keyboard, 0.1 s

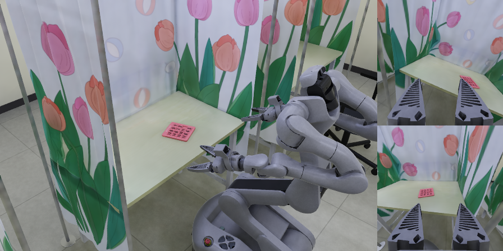R 332 1067 1668, -77 38 51, 56 3 83, 119. L 33 1038 1255, -78 33 54, 46 -29 84, 119. Base. Camera 1243, 0 56 83, 100 0 0

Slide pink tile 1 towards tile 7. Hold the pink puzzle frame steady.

L> x1 B 5 0 0.0
